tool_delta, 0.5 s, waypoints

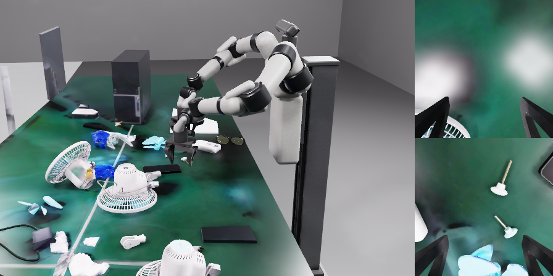R -104 717 1992, 0 100 -1, -70 -1 -71, 73. L -100 719 1695, 1 100 0, 95 -1 -32, 73. Camera 824, 0 34 94, 100 0 0

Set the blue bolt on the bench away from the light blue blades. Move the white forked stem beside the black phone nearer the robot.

R463529512501499463491 L517425504501499524491
